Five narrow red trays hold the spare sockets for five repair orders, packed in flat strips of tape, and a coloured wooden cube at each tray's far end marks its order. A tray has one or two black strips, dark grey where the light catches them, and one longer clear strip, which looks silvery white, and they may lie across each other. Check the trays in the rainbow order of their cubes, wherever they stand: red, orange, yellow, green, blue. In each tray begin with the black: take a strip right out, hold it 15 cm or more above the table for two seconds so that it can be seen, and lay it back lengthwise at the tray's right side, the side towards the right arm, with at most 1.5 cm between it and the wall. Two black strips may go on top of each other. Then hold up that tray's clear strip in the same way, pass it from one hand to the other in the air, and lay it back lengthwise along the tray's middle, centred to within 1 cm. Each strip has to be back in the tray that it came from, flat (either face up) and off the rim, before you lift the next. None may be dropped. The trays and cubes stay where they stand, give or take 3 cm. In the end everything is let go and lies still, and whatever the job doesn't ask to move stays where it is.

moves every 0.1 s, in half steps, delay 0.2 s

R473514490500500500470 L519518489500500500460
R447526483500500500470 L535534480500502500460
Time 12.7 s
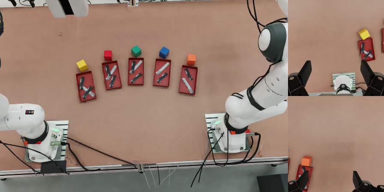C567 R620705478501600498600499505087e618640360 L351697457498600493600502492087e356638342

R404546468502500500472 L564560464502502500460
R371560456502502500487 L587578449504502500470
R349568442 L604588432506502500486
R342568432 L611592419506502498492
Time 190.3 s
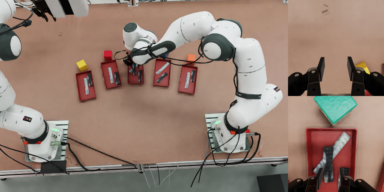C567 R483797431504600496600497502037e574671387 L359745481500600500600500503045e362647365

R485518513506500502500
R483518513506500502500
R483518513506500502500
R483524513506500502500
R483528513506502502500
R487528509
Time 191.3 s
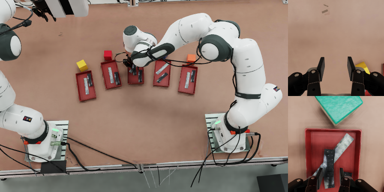C567 R482802431503600498600497503037e573673387 L359745481500600500600500503045e362647365

R490504507
R490502507
R492504505
R494504504
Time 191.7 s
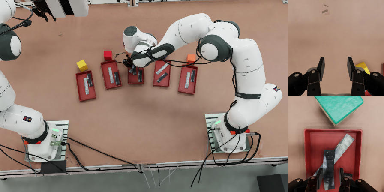C567 R482802432503600499600497502037e573674387 L359745481500600500600500503045e362647365

R496504502
hold
hold
hold
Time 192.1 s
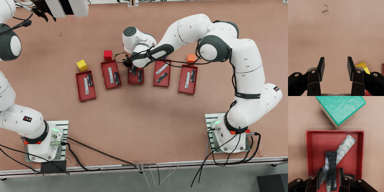C567 R481803432502600499600498501037e572675387 L359745481500600500600500503045e362647365

hold
hold
R502500500500498500462
R502502500500498500462
R502502500500500500464
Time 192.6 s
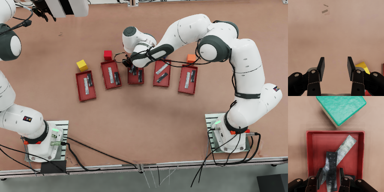C567 R481803432502600500600498501037e572675387 L359745481500600500600500503045e362647365

R504504498498500500478
R504504498498500500478
R504504498498500500478
R504484498
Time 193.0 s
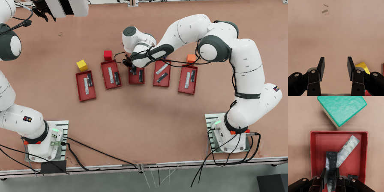C567 R480802433502600500600498501022e572674387 L359745481500600500600500503045e362647365

R504464498
R511424485499500492490
R518384471499500486490
R529346454498500476490
R525368453499500482490
R528364444497500478490
R534366438498502476490
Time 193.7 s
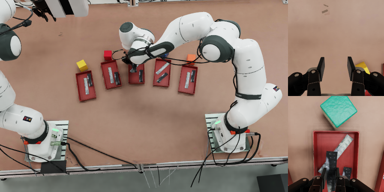C567 R481791432508600501600492502022e573670384 L359745481500600500600500503045e362647365

R540358432496502472490
R534364438496502476490
R528376442495502480490
R521416457495502486490
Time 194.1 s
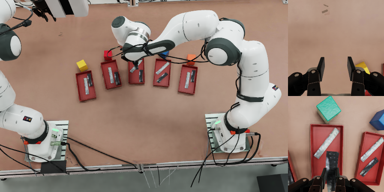C567 R485773426520598503598480502022e574664377 L359745481500600500600500503045e362647365

R518452467493504492490
R513478477492504496490
R513488481492504498490
R511488481492504499490
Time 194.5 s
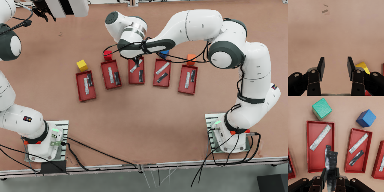C567 R486761422527596504596473502021e574660373 L359745481500600500600500503045e362647365

R511488481492502499490
R509488485494502500490
R509488491
R506488496
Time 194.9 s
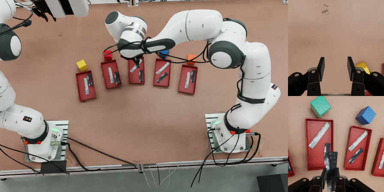C567 R487761420528596501596472501021e574660373 L359745481500600500600500503045e362647365

R504490498
R504494498
hold
R502504498
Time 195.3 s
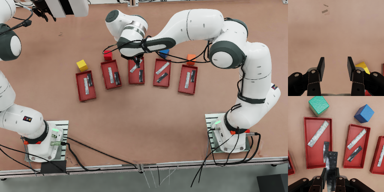C567 R488760419528596500596472501021e574660373 L359745481500600500600500503045e362647365

R502506498
R502506498
R502504498
hold
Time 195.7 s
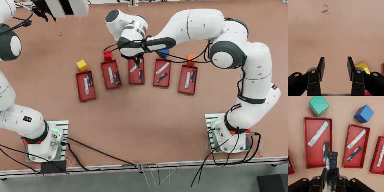C567 R488760419528596500596472501021e574659373 L359745481500600500600500503045e362647365

hold
hold
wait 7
R500526502
R502552502
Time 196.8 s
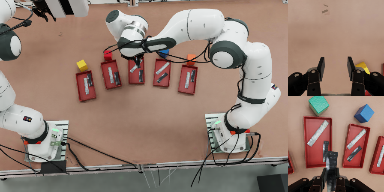C567 R488760419528596500596472502021e575659373 L359745481500600500600500503045e362647365

R506578502
R506598504
R503604508
R499610510
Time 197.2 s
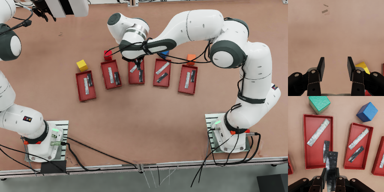C567 R489765418527596499596473503021e575660373 L359745481500600500600500503045e362647365

R497614514
R497612516506502496490
R495588516506502496490
R495580514506502496490
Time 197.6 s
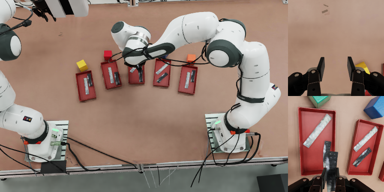C567 R490779418526596498596474504021e573663376 L359745481500600500600500503045e362647365

R493570512506502496490
R493564512508504497490
R493562512508504497490
R493552512508502497490
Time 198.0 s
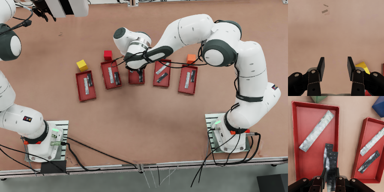C567 R491789418526596497596474504021e571667379 L359745481500600500600500503045e362647365

R495546512508502497490
R497540512508502497490
R499538512508502497490
R499536512508502497490
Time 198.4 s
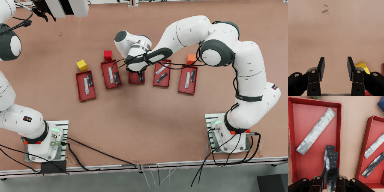C567 R491795418526597497597474504021e570669380 L359745481500600500600500503045e362647365

R499534510508502495490
R497530510508502495490
R497526510506502496490
R495524512508502497490
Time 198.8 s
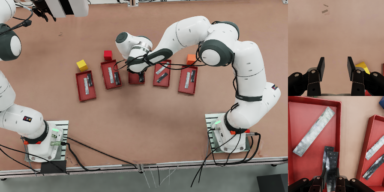C567 R493797418526597497597474503021e570669380 L359745481500600500600500503045e362647365

R493522512508502497490
R493524512506502496490
R493528510506502496490
R493528510506502496490
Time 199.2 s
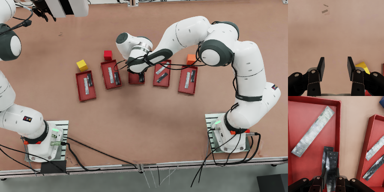C567 R493798418526597497597474503021e570669380 L359745481500600500600500503045e362647365

R493526510506502496490
R493524512508502497490
R491522511508502497490
R491522511508502497490
R493522510508502497490
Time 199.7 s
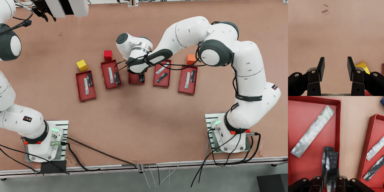C567 R493798418526597497597474503021e570670380 L359745481500600500600500503045e362647365

R492520507506502496490
R492514507
R492512505
R496510506
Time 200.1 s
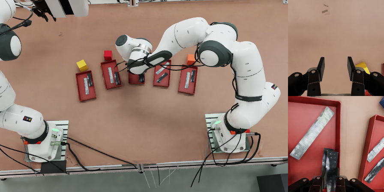C567 R493800419527596500596473502021e569670380 L359745481500600500600500503045e362647365

R496502506
R498496504
R502496502
R502496500
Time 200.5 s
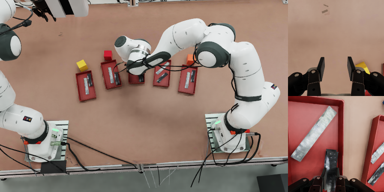C567 R492802420527596501596473501021e567672380 L359745481500600500600500503045e362647365

R504496500
R504496500
R504496500
R504496500
R502496498
R502496498
R500496498
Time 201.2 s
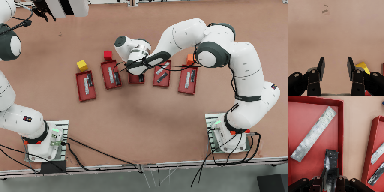C567 R492802420528596501596472501021e567672380 L359745481500600500600500503045e362647365

hold
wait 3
R498496498498498500514
R496496498498498500506
R496496498498498500506
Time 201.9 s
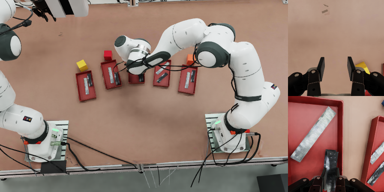C567 R492801420528596500596472501021e567672380 L359745481500600500600500503045e362647365

hold
R496484500
R496468500
R492442499500510506500
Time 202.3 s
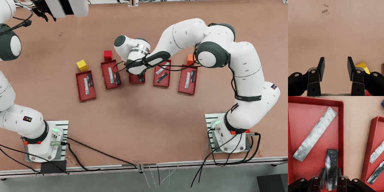C567 R492801420528596500596472501027e567672380 L359745481500600500600500503045e362647365

R492422498501520510500
R494412506503534514500
R499408512503544516500
R504436532503550518509
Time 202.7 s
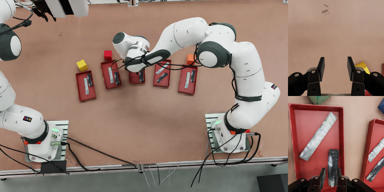C567 R489795421526597501597474497027e568670380 L359745481500600500600500503045e362647365

R509466549503552518509
R510496561503552520508
R504516570505552522500
R499524572505554522500
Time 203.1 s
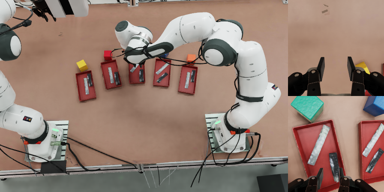C567 R488785428519598499595482476036e572666379 L359745481500600500600500503045e362647365

R495530572504554524500
R492530560503546520500
R489528549501540518500
R488520529499528514500
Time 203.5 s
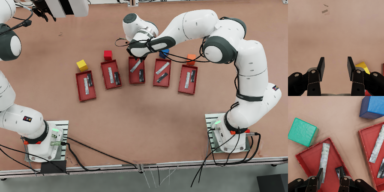C567 R489787441508600499587492451036e574667382 L359745481500600500600500503045e362647365

R485512515499518512500
R486506507499512508500
R486504503499510508500
R488504501500508506500
